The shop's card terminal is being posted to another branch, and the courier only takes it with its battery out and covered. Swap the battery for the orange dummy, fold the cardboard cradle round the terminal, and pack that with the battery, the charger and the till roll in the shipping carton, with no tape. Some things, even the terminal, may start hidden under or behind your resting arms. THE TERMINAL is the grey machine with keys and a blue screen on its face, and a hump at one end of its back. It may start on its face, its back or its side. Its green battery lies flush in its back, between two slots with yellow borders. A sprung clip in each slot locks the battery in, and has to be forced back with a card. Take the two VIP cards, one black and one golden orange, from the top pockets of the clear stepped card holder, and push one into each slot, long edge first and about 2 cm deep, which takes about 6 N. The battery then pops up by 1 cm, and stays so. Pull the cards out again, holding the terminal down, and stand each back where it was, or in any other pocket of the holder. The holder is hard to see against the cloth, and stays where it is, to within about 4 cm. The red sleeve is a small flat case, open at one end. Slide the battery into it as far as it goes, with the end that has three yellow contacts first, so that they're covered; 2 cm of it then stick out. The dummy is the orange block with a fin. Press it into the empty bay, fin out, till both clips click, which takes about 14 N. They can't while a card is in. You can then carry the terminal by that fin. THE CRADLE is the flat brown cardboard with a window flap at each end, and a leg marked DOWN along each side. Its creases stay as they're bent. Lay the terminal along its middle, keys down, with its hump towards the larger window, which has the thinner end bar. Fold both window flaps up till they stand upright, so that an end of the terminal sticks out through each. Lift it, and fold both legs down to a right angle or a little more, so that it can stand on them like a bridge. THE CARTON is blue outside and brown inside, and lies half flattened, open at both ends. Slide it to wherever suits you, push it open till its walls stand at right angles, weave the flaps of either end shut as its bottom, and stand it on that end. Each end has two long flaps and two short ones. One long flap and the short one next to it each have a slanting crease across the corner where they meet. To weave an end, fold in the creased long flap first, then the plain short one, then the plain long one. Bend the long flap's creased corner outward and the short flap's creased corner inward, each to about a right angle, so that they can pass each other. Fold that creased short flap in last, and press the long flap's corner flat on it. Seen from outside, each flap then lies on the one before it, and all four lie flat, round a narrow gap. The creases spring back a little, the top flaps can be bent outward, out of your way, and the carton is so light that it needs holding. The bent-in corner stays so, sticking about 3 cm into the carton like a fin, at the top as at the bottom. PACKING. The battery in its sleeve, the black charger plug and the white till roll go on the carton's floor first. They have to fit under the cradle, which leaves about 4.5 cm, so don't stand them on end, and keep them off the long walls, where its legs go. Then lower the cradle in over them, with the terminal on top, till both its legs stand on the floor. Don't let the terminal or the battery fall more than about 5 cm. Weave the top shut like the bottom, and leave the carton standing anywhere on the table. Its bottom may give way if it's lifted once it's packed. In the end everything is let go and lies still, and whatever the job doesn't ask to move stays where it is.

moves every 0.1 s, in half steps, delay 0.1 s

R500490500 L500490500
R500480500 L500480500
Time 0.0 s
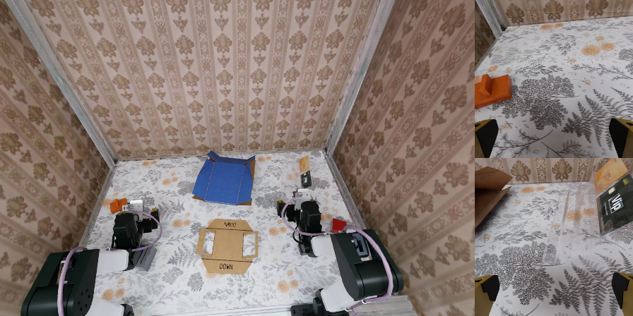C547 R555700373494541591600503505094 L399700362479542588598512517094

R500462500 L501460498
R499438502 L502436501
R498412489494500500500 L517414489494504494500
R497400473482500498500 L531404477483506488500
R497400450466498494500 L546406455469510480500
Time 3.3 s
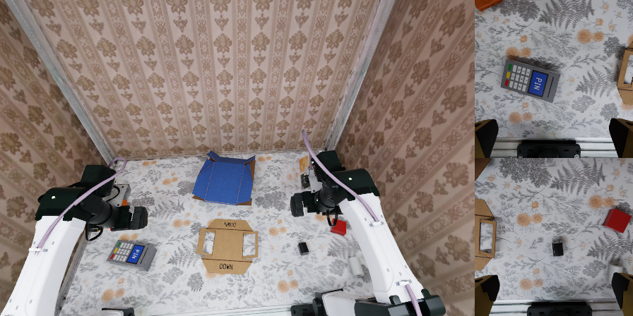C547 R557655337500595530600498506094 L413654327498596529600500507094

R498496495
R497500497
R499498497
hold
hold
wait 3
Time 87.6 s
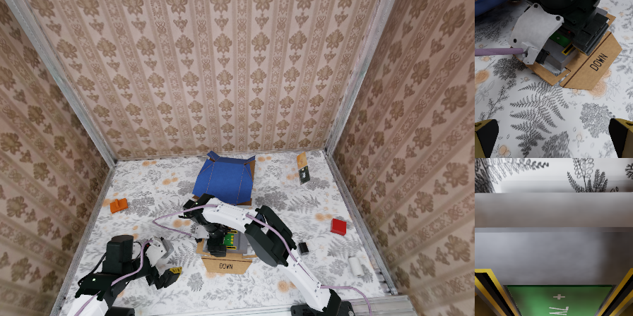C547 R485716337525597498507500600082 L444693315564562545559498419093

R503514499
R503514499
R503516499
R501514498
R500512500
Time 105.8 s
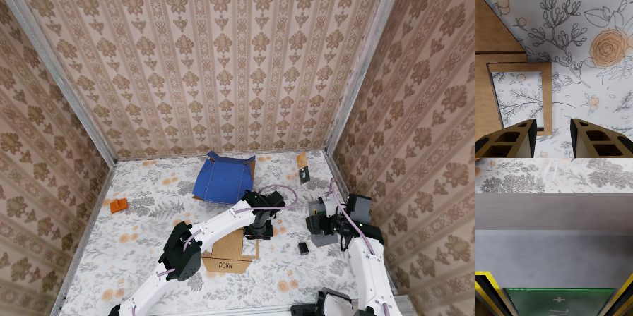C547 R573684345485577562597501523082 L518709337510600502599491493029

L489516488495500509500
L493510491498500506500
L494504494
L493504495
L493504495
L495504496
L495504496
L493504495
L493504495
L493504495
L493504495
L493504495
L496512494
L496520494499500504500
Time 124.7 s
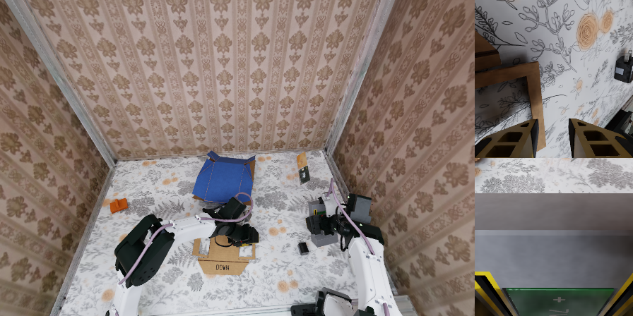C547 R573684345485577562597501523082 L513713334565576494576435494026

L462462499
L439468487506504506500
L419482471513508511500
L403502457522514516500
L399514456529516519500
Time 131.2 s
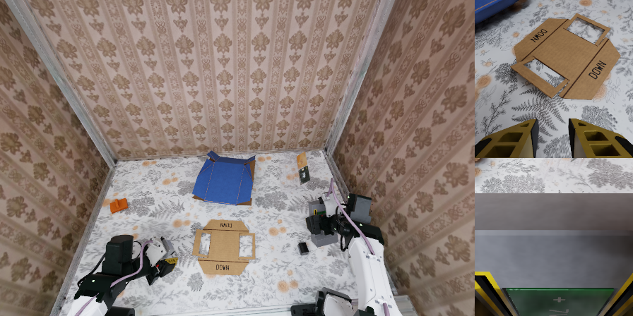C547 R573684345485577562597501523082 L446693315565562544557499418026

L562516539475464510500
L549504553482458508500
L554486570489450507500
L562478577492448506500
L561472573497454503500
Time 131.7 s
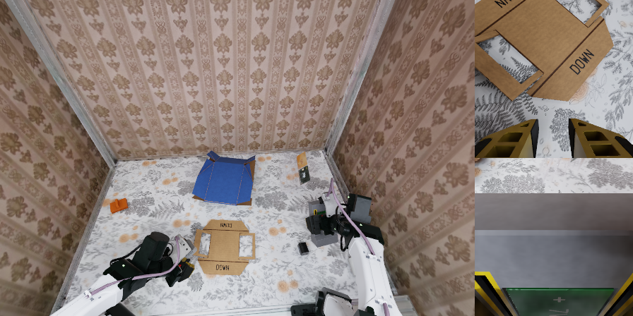C547 R573684345485577562597501523082 L458702313554578530563485424026

L566478570495454502500
L570482565492452504500
L565484557493458502500
L567488556490458503500
L569494552485456505500
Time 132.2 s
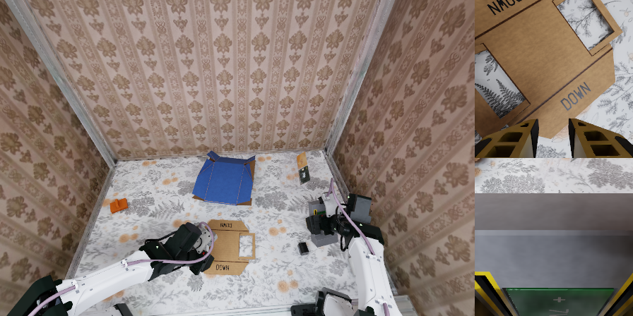C547 R573684345485577562597501523082 L472703319544585528576481438026

L561496543487462508500
L561504537481462510500
L557510531478462513500
L551510529480466514500
L553516525478464515500
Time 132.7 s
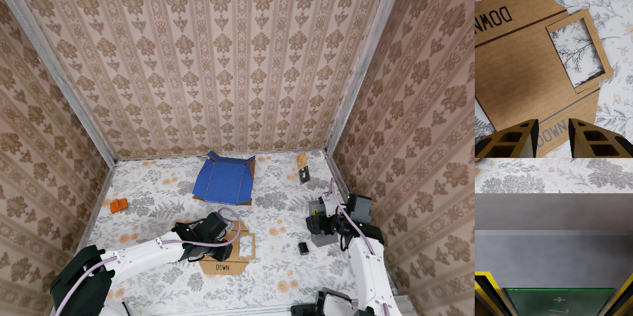C547 R573684345485577562597501523082 L487703326537590522586476455026

L553518523474462518500
L548516521477466517500
L547520517477468517500
L539520510474470518500
L542520508474470518500
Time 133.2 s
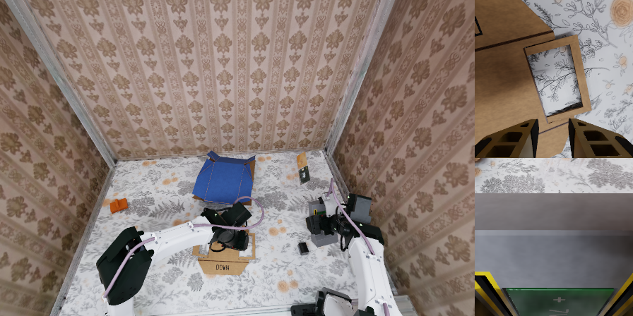C547 R573684345485577562597501523082 L499705331529594515593476471026

L525520501481478517500
L515518493482480515500
L512518491482482515500
L518516498485484514500
L516518497486486514500
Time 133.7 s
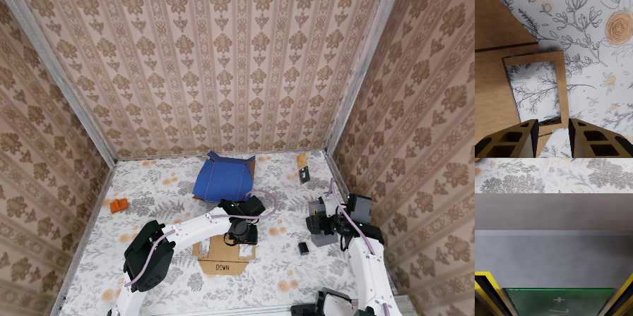C547 R573684345485577562597501523082 L508707334524597507596478485026

L511520493486486514500
L507518492489488513500
L506516494490488511500
L506516494490490511500
L508516494490490511500
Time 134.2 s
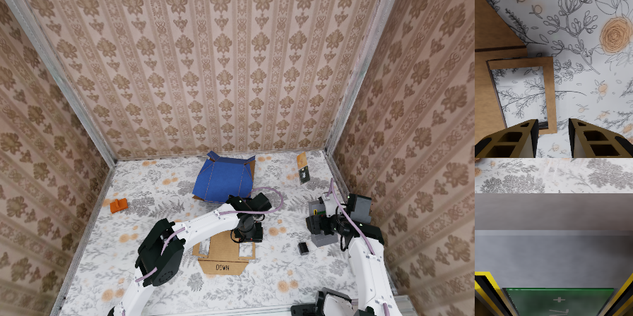C547 R573684345485577562597501523082 L512708335521598502597479491026

L502518494492492512500
L497518490493492513500
L493518489496494511500
L494514492497494509500
L496514494499496510500
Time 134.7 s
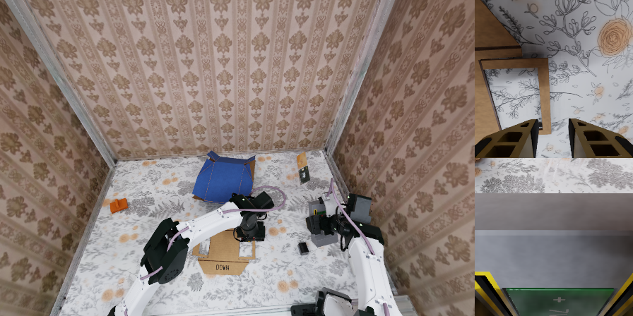C547 R573684345485577562597501523082 L514708335520598500598480494026

L494514494499496510500
L496514494499496510500
L496514494499496508500
L495516496499496508500
L495516496499496508500
L495516496499496508500
L495516496499496508500
L495516496499496508500
L495514496499496508500
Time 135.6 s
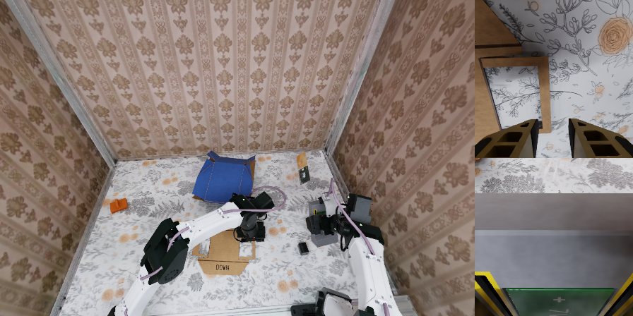C547 R573684345485577562597501523082 L514708334520598500598480494026

L495512496499498508500
L496504501
L498498506
L498496506
L496498505
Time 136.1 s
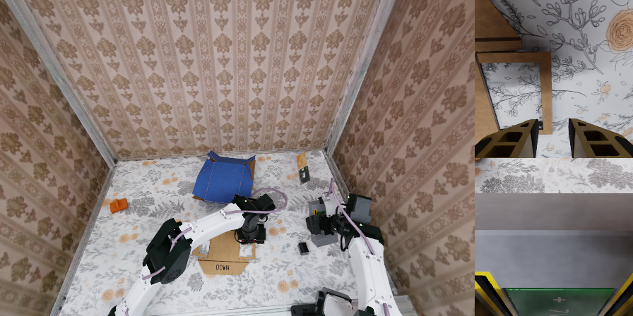C547 R573684345485577562597501523082 L514710333518598498598482495026

L496500505
L496500505
L496500505
L496500505
L496500505
L496500505
L497508503
L497514503
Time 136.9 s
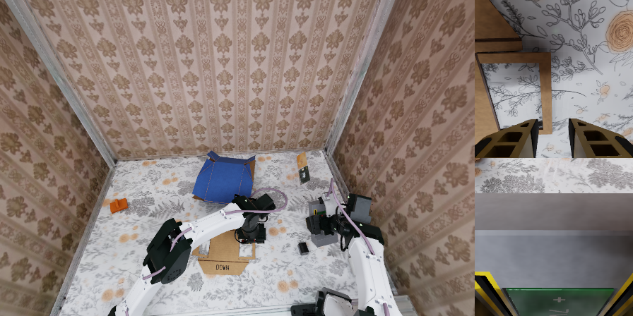C547 R573684345485577562597501523082 L514710333517598498598482495026

L499522504
L499530504
L499536504
L499540504
L501532504
L504530506
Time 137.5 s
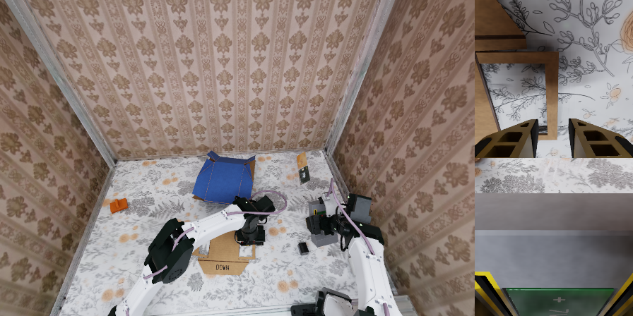C547 R573684345485577562597501523082 L513713333515599496599485496026

L506528508
L504526506
L502528505
L502530505
L502530507
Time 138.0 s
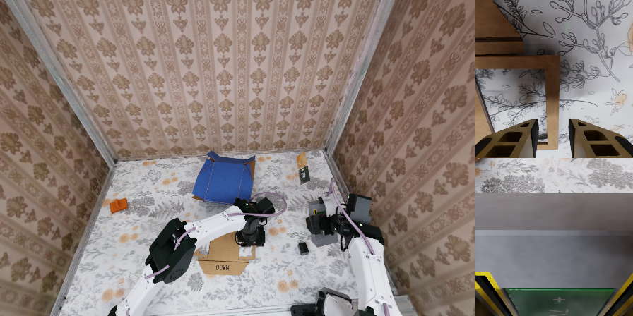C547 R573684345485577562597501523082 L513716333515599497599484496026

L502530507
L500526506
L502520507
L502516507
L502516507
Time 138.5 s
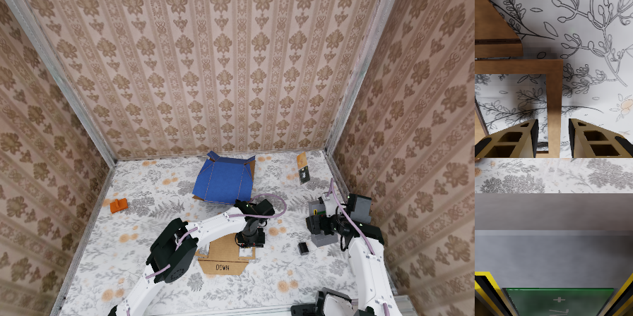C547 R573684345485577562597501523082 L513718333515599497599485496026

L502514507
L500514506
L500514506
L500514506
L500514506
L500514506
L501512504
L502506505
L503504503
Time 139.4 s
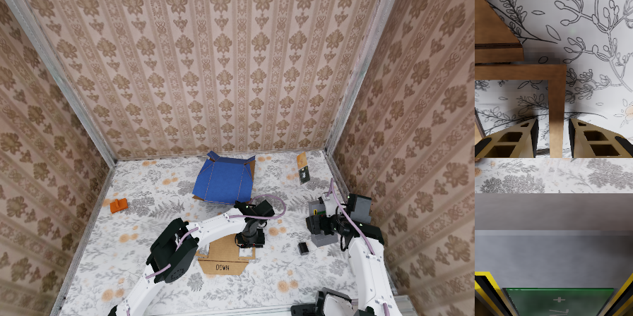C547 R573684345485577562597501523082 L513719333515599498599485496026

hold
L502502501501500498495
L500502500500500500495
L500502500500500500492
L500500500500500500492
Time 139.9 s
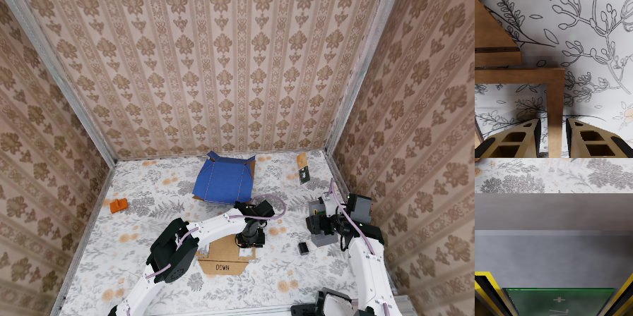C547 R573684345485577562597501523082 L513720333516599499599484496020

L500500500500500500492
L500500500500500500493
L500500500500500500495
L500500500500500500495
L500500500500500500495
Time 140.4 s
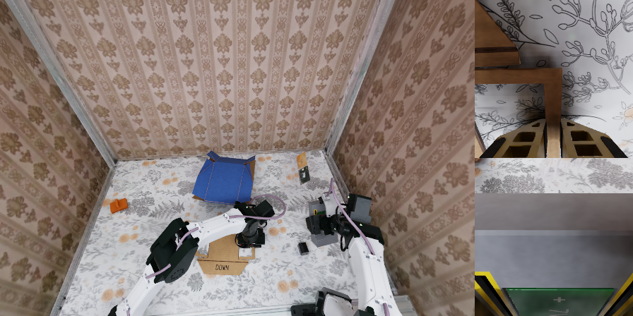C547 R573684345485577562597501523082 L513720333516599499599484496010

L500500500500500500495
L500500500500500500506
hold
hold
hold
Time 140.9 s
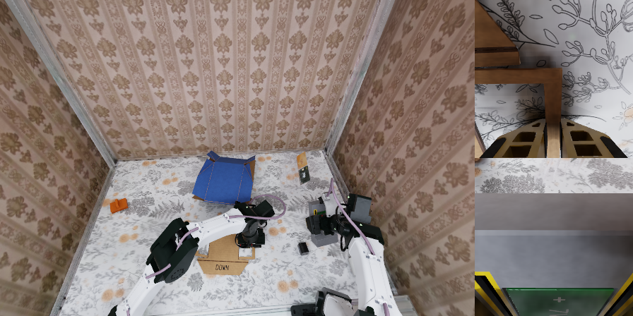C547 R573684345485577562597501523082 L513720333516599499599484496010

L498498499500500494500
L498496499500500489500
L498494499498500480500
L498486499498500476500
L501480498496502471500
L501478498494502470500
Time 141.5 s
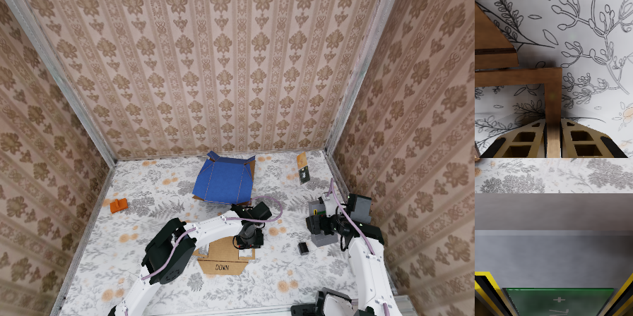C547 R573684345485577562597501523082 L513721333521598501598479495010

L499476497494502468500
L498472499494502468500
L496470499494504468500
L498468499494504468500
L496466499495504466500
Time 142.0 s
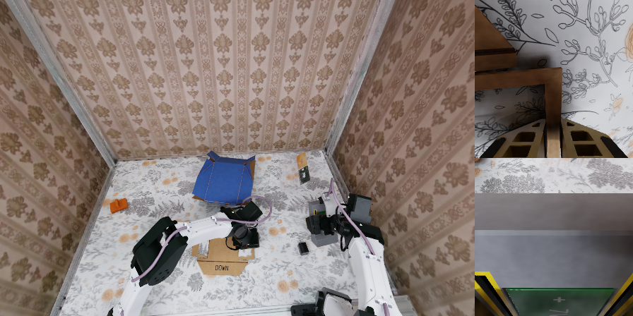C547 R573684345485577562597501523082 L513720333538593500592462497010

L496466499497504467500
L496466499497504471500
L500466500498504476500
L502468501498504480500
L502470501499504485500
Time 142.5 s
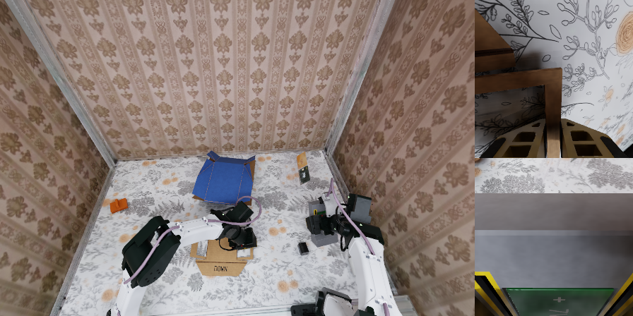C547 R573684345485577562597501523082 L512719333549587498587451498010

L502470501500504487500
L502470501500504489500
L502470501500504489500
L502470501500504489500
L502470501500504489500
L502470501500504489500
L502470501500504489500
L502472501501504490500
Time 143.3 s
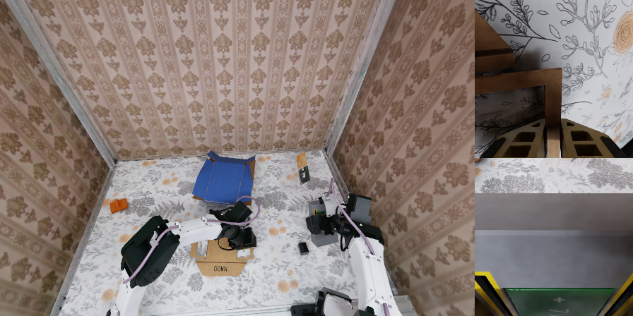C547 R573684345485577562597501523082 L511718333551586497586449498010

L504474501501504492500
L506476502503504492500
L509478503504504495500
L509480503504502495500
L508480503504502495500
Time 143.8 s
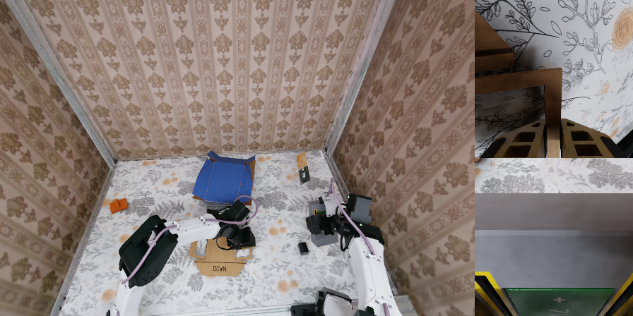C547 R573684345485577562597501523082 L511718333553585496585447499010

L508480503504502495500
L508480503504502495500
L508480503506502496500
L507480505506502496500
L507482505506502496500
L508484503
L508486503
L507486505
L507486505
L508484503
L507484505
L507484505
L507484505
L507484505
L508484503
L508486503
L506490502
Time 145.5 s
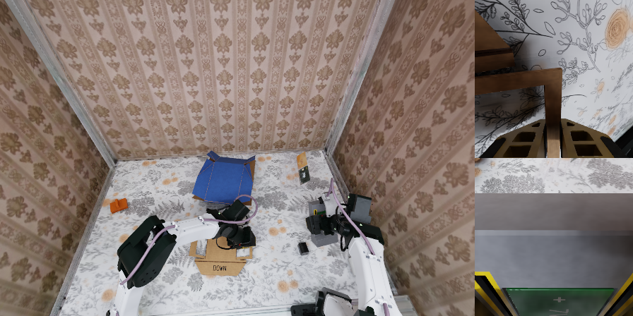C547 R573684345485577562597501523082 L511716333553584496584446498010

L506496502
L506496502
L506496502
L506496502
L506496502
L506496502
L506496502
L505496504
L503496503
L503496503
L503496503499500496500
L501496504501500492500
L501496503500500487500
L497498501499500485500
L499496504500500483500
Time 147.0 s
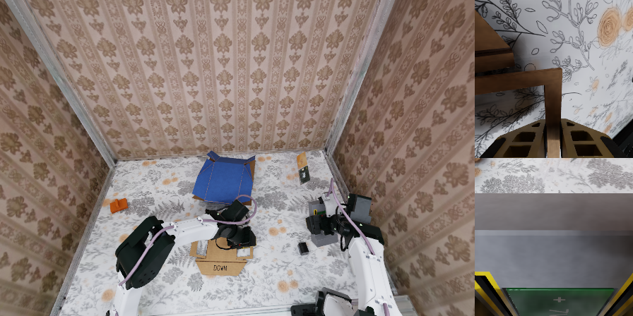C547 R573684345485577562597501523082 L511716332556582496582443497010

L500494506500500481500
L501492504500500481500
L502492505498500480500
L502492505498500480500
L502492505499500478500
